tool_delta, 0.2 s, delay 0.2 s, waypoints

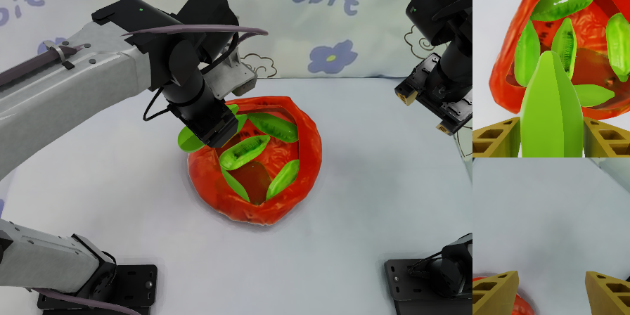R 337 453 327, 22 96 16, 62 -2 -78, 55. L -30 474 308, 23 96 19, 67 -1 -74, 47. Camera 644, 2 89 46, 100 -3 0

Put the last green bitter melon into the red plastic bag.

R500500500500501501499 L555546513502498496489
